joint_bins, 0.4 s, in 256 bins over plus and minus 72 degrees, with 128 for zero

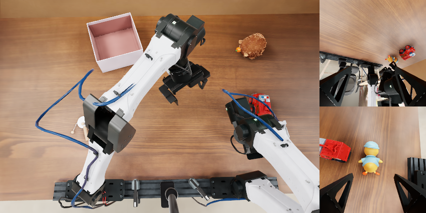R joints 11 70 33 -56 34 95, 165 -316 81, 6 -57 -82, -99 -13 1, 91. L joints -38 132 134 -96 26 -70, 287 -69 194, -30 -32 -90, 55 -83 11, 92. Camera 62 29 780, 30 -1 -95, -2 -100 0

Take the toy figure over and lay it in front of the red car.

131 126 134 118 128 132 254 128 128 128 128 128 128 255
